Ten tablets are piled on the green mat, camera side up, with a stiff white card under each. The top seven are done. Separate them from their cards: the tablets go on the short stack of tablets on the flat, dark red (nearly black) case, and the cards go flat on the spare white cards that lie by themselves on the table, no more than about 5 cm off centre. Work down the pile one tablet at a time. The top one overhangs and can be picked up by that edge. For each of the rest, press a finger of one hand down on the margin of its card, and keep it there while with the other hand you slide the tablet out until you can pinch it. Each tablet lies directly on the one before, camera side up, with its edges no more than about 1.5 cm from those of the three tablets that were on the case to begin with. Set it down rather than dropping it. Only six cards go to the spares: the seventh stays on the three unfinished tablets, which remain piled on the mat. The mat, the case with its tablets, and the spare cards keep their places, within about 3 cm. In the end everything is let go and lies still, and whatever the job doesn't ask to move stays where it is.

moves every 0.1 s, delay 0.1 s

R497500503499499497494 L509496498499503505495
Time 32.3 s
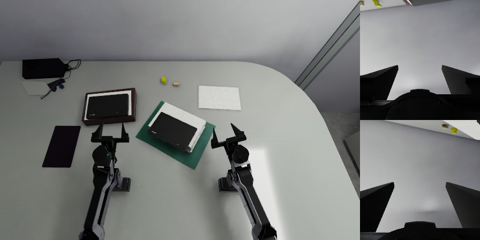C559 R556701364479506598403513479088 L422695364495497600401488495088

R494499506499497495494 L515491497498505509500
R489500512497494489485 L529488495496511516491
R485501516496491484488 L536486493495515521493
R483505520494489478480 L540491492493518524491
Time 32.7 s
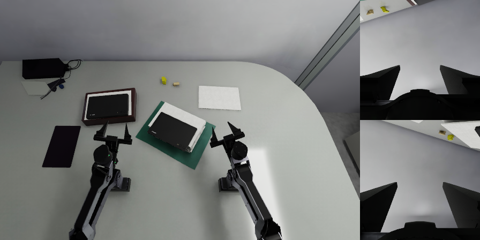C559 R552702368474514595408527471072 L432693362509503600406467509078

R482508522492488474486 L539494492493518526494
R481509522491488474481 L538499492493518526492
R480508522492487474487 L538502492493518526494
R479510520492485473482 L536506493493517527492
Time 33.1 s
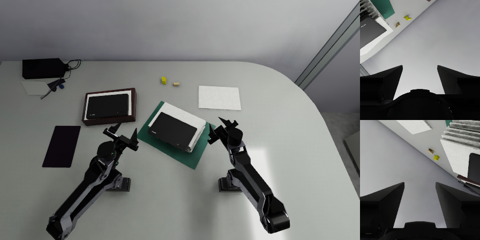C559 R546706376468535588431555453047 L447693359529520594430438535067

R480512519491486473488 L536508493492518527495
R481513519491487474482 L535511493492518527492
R481513519492486473487 L535513494493518527494
R481516519491486473481 L535517494493518527492
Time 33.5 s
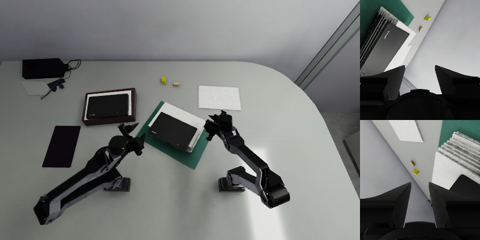C559 R539713383472558576468569435024 L460698356539542582468423555057

R481518518491487473487 L535520494492517528494
R482522517492487474484 L535526495492517528495
R482525516493487475489 L535531496493518528500
R487528511495491484500 L533541498493516525500
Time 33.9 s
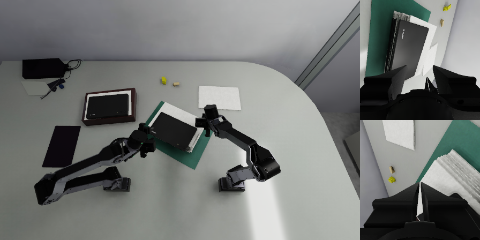C559 R534721388483574565502567425001 L471706354538562569507424564051

R489529507497495492500 L532549499494514521500
R495522504499498497500 L522544501497508512500
R496516501 L514537502499502505500
R497509500 L506521501
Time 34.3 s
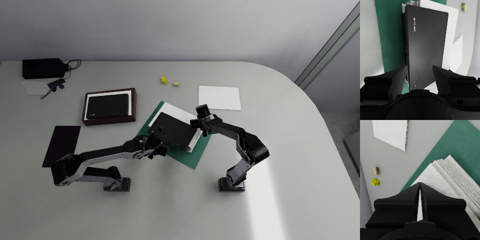C559 R532731391489578561514562423000 L482723355533574559533432566050

R497505500 L502510499
R498502500
R498502499
R498502499
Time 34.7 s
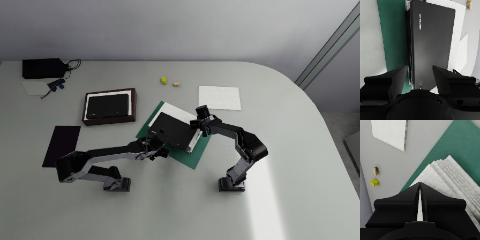C559 R531732391488578562514563423000 L482726354532575558535434566050

R498502498 L501499501
R498502498
R499502498
R499502498
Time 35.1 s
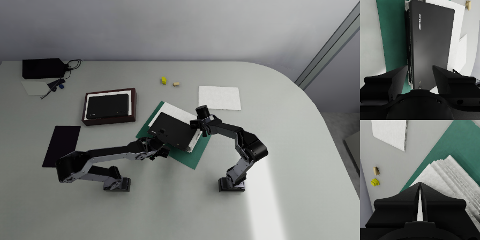C559 R531732391488577562514563424000 L483726354532575559535433566050

R499501499
hold
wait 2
L501511502507500496500
L501521503514500492500
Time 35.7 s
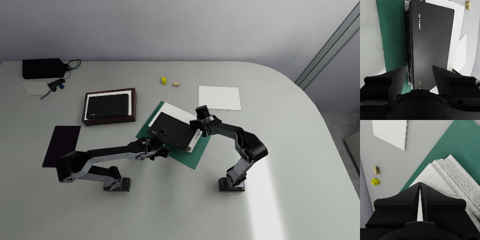C559 R531732391488577562514563424000 L483725355533572561533431564050

L501527507513501494487
L503525514511501497487
L503516515508500498487
L500511512505499499493
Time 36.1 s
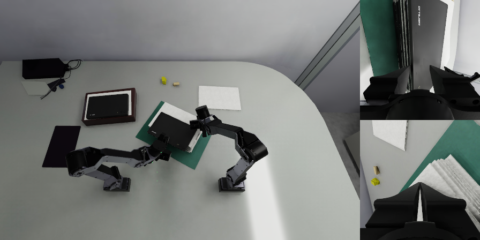C559 R531732391488577562514563424000 L488732359543554572525416548035

L494502508507498498484
R500498500 L493493505511498496487
L495486504513498494484
L498482502513499493490
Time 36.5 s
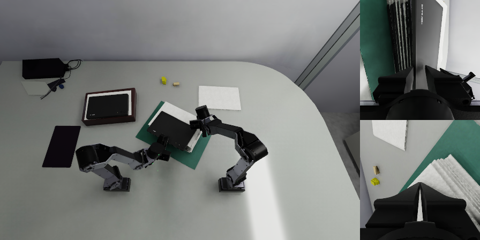C559 R531732391488577562514563424000 L486731361542545578521411540018

R500495500 L501481502513501493484
R500492500 L502482503512501493488
R502483501 L501488501506500496494
R504475502 L499492500502499499495
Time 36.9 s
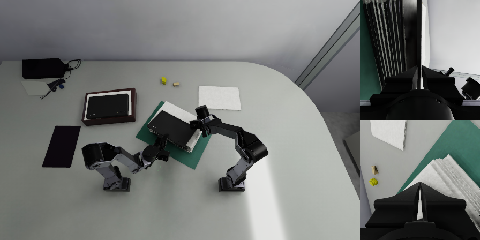C559 R532732390489580560516561422000 L487724362546527584513404524005

R502478504503501502500 L495484502501498500495
R501485506503501502500 L492477505501496499495
R502494504 L471470515501491499495
R502495504 L453465526502487497495
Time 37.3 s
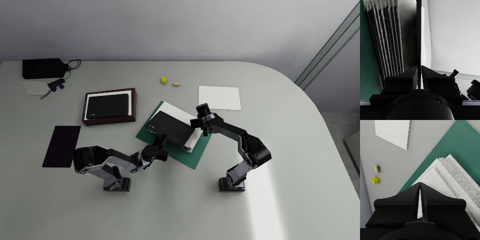C559 R532727390489579560516562423000 L483721362543532584517405527005

R502495504 L438466534504485495495
R501495503 L434474534504486496495
R495486499500505502514 L432482532503486497495
R488477495498509503511 L431485532504486497495
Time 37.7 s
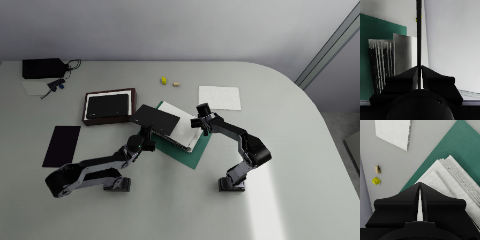C559 R532726390490580560512560421003 L459715373529532590510405530005

R471474487497513504519 L431486532505486498495
R459477480496515504511 L431487531505486499495
R451486475495514504516 L430488532505486499495
R451493474494514504511 L429489533505486500495
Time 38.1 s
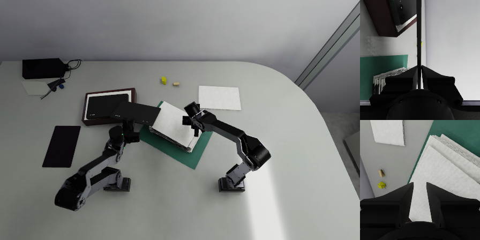C559 R519718382497583556490556417027 L434716383516532593503405532005

R450500473493514503516 L427490534506485501495
R449503473494515503511 L427492535506486501495
R451511475494515503519 L432496535505487502495
R454516476494515504514 L435499534505487502495
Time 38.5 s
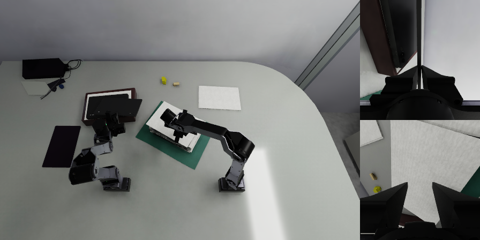C559 R503719372504588548470547417045 L412717393502532595497405532005

R470518485495511503515 L452499530505489502495
R483517491497507501509 L465499527505491503495
R495510497498504500500 L481494517505495503495
R497503498 L488491508505497502495
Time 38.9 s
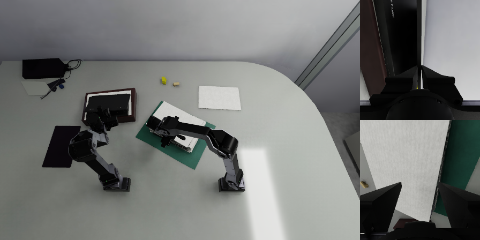C559 R493726366508590542456541420063 L398722403490531595495405531005

R498500498 L491488504505498501495
R499500499 L491488503504498501495
L492488503504498502495
R499500498 L492488503504498502495
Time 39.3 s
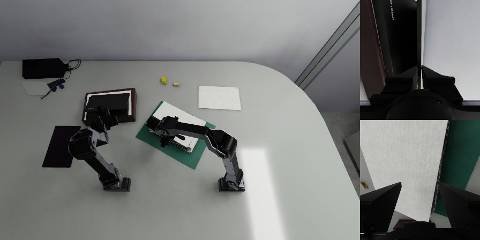C559 R493726366508590542455541420063 L397722403490531595495405530005

L493489502504499501495
L495490502504499501495
L497493501
L499497501
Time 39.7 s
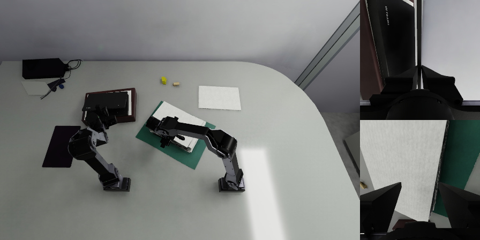C559 R492726366508590542456541420063 L396719403488528595495404527005

hold
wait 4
R493500504500503500500 L500509500
R486501508500506500500 L500517500
R488512507501504500500 L501519498496500499514
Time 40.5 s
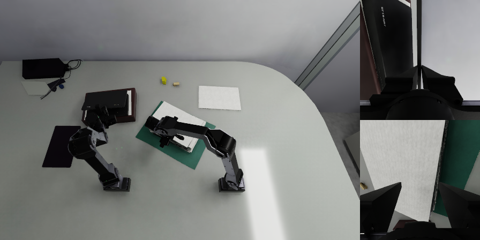C559 R490726367509591541453540422063 L395720404488525596496403524005

R495522503 L501516497493500499506
R500525501 L501513496487500498509
R502525500 L502516496481501497500
R502519500 L502515496479501498510
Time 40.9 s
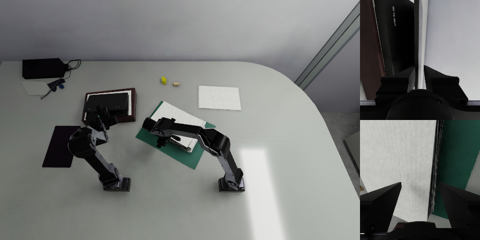C559 R488734367509591541452540422063 L395724404489538592494407537017

R501513500 L502515496478500498507
R498507496 L503515495480500498507
R495505492 L505513496483501498500
R492505486 L507511492489502499500
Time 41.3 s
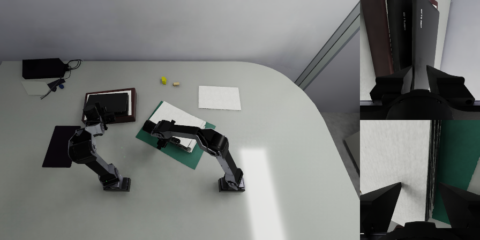C559 R488736366509590542452541423064 L393728403488558581490419557028

R490505483 L509508487494502499500
R492504485 L510509480495502499500
R494504487 L510513473494502499500
R498502493 L510509474494502499500
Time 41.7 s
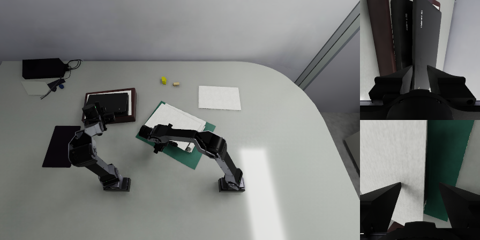C559 R484736362508590543452541423064 L394726400488559580491419558028

R499501496 L508504477495501498500
R502499501507501495489 L506499479494501498500
R504498504515501490489 L506497479493501498500
R504499505522499485480 L505496484494501499500
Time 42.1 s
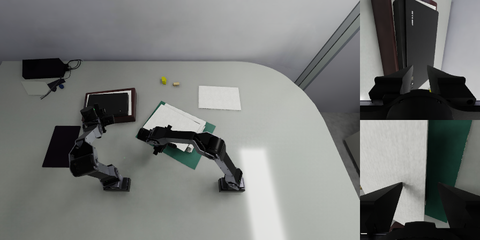C559 R485735361515585551454552428054 L396720394489558581492419558028

R504500506525500484485 L504498487495501499500
R504502505524500484480 L504506490494501498500
R503502505523500484486 L504512491494501498500
R501495503519500487482 L504516492494501498500
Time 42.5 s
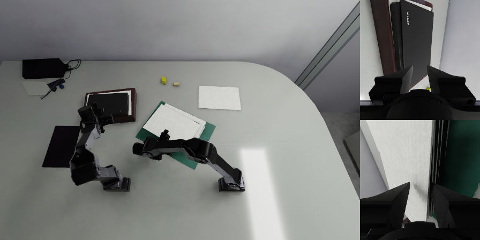C559 R487734364531556577468582452028 L396716393489557581492418557028

R499489500514499490488 L504516491493500498500
R498483500512499492488 L503516491493500498500
R498480502511500494493 L504516492494501498500
R499480503510500494488 L503512494496501499500
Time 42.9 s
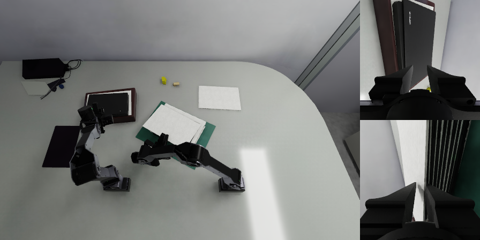C559 R487729364536540584478592466011 L396717392489559580492419558028

R501481504510500493491 L502508496497500499500
R500482502506500497500 L501505497
R500482502 L501503499
R499481502 L500502499
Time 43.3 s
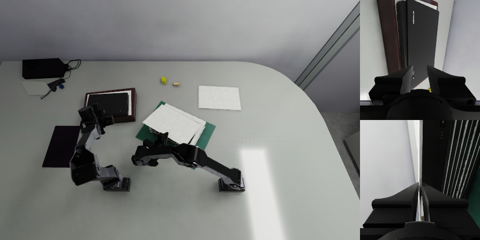C559 R488721365539528588486596476003 L397718391490561579491420560028

R499478502
R499485502
R499493502
R500497502
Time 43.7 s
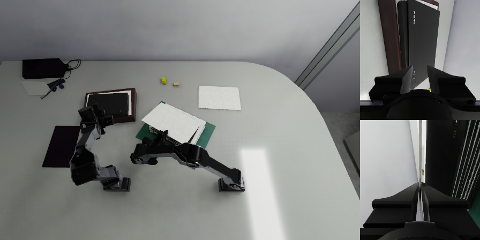C559 R487716365538528588485596476003 L397719391490561579491421560028

R500498502
R500498502
R500498502
hold
hold
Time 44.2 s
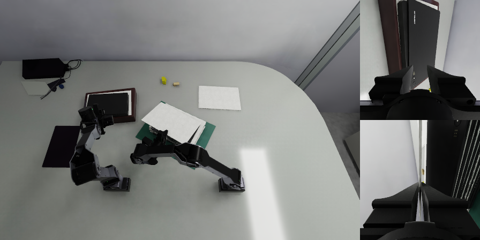C559 R487716365538528588485596476003 L397719391490561579491421560028

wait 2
L493500505498501500493
L486499510495501500493
L475499518490501500484
L469498524487502499488
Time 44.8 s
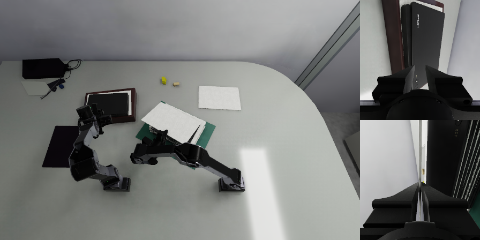C559 R487716365538527588485596477003 L392721393492568572491427568015

L464503528485502499484
L463507529484502499489
L467511527488502499500
L470512524491502499500
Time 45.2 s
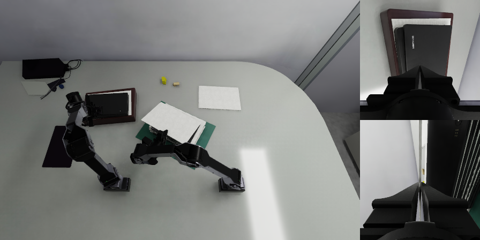C559 R487716365538527588485596477003 L380725402496583556492444582000

L482515514496501500500
L492517508
L499515502
L500510501
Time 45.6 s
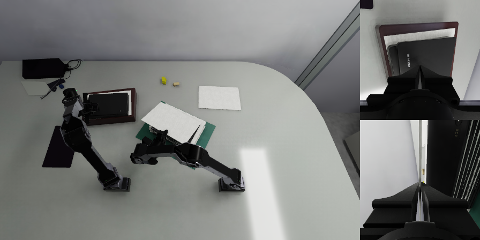C559 R487716365538527588485596477003 L375731405497585553492447584000

L501506497
L502502494
L504502491
L504502489
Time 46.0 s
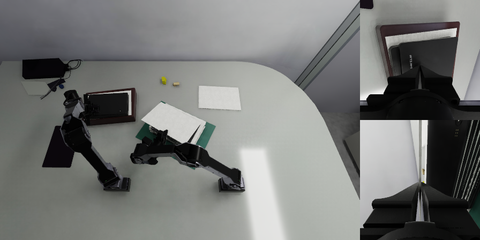C559 R487716365538527588485596477003 L375732404496584554492446584000

L503501493
L502500496
L501493498
L501485498
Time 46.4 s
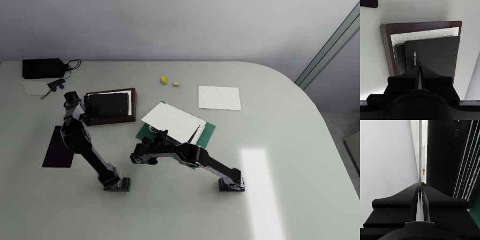C559 R487716365538527588485596477003 L376732402496585553492447584000

L501472489500500501514
L501461480501500501512
L500460470502500502524
L501466464502500501516
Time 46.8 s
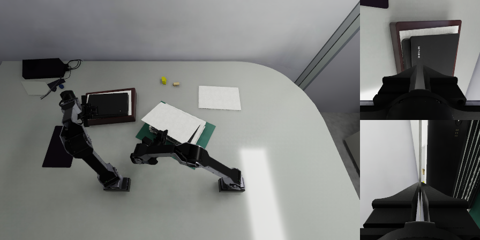C559 R487716365538527588485596477003 L377721394496585552492448585019

L502481476501500501508
L501493491
hold
hold
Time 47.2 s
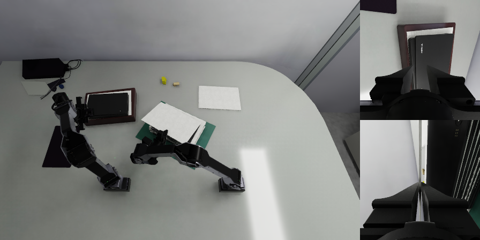C559 R487716365538527588485596477003 L377716388496585553492447584027

hold
R510497501500499500498 L500500514
R519495502500498500498 L499499528
R531494508499497500498 L498500551498500500489
R536495512499496500498 L501499568497501500489
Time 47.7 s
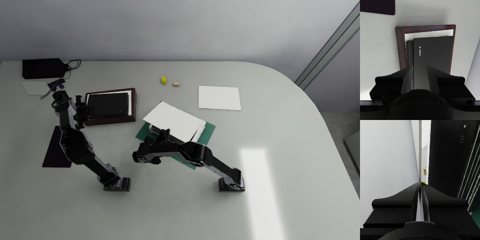C559 R491714366536528589486596476003 L375717393495586551490448585024

R538496514500497501498 L502503574497502500486
R536498514500498501498 L501504573496501500491
R532501514500498501498 L502507566496500500488
R530501514500498502498 L502508560497501500493
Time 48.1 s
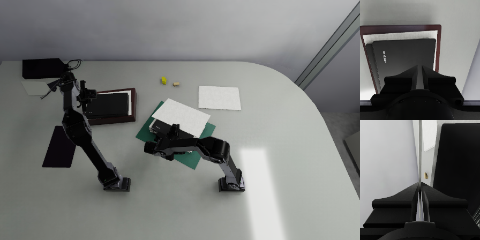C559 R503712372531529591488596474003 L373719418496589545489455588004

R530502515500497502498 L503510551497501500500
R530503516500497502498 L503512545497500500500
R532504518499497503498 L506512534
R533505519499497502498 L507511527500501501500
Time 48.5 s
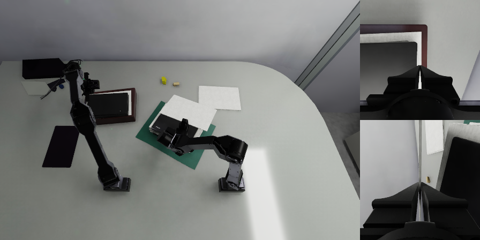C559 R514712380527529592490596473003 L371725434496592539487460591000

R540505526500496502498 L508513516
R545507531499494502498 L508513511
R554509537499495502498 L509515505
R556510541499494501498 L510516503
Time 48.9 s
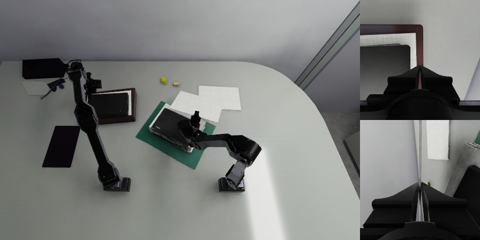C559 R532714394517531593491595470003 L370732438496592538487461591000

R557512543499494501498 L510507498
R556514544499494502498 L510501494
R554519545498493501498 L510497492
R553521546498493501498 L509498490
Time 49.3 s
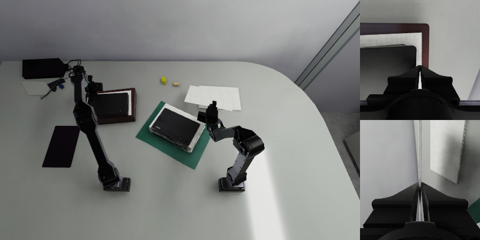C559 R551718410508533594493594467003 L371734437495592540487460591000

R550522548499493501498 L509501490
R548527548499492501498 L508502491
R536533537499493501499 L507502494
R525536527499494501499 L506503496
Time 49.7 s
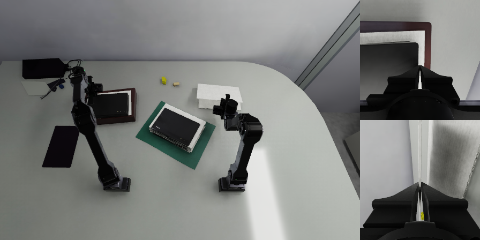C559 R570728427497536593496593464003 L372732434495591541488458590000

R508527513498495501514 L506504497
R501517505496498501508 L506504498
R498513500492499501512 L506504499
R497516497488499501507 L506504499
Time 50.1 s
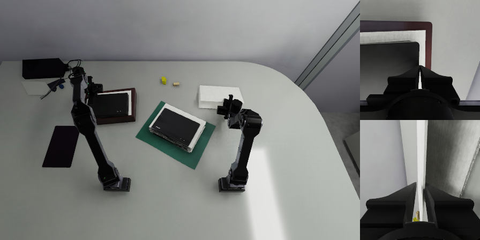C559 R575738432493540591497591459013 L372732434495591541488458590000

R497518496485499501512 L504504498
R498516497485499502508 L504504498
R497513499487499502508 L504503499
R498512500489499501505 L504503499
